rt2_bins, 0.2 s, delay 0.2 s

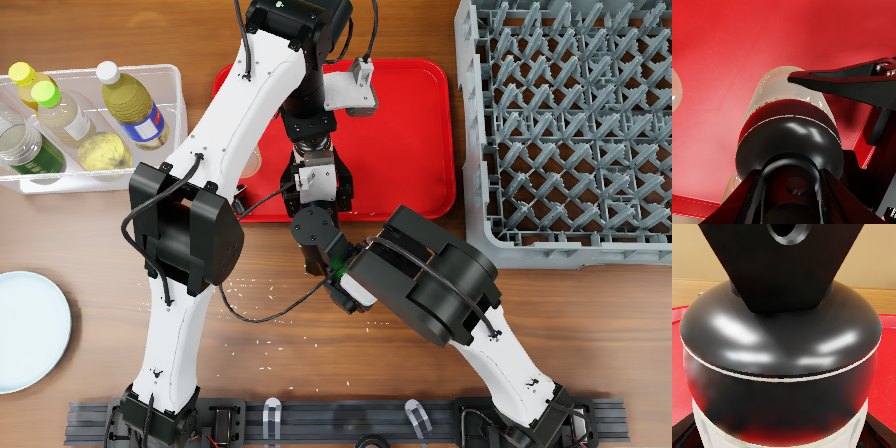R 404 52 57, 99 10 -14, 10 -99 2, 62. L 411 55 133, 0 -3 -100, -96 -28 0, 28. Camera 18 5 889, 31 1 -95, -1 -100 -2

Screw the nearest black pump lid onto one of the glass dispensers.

0 128 128 128 128 128 128 198 129 127 128 128 128 57 188
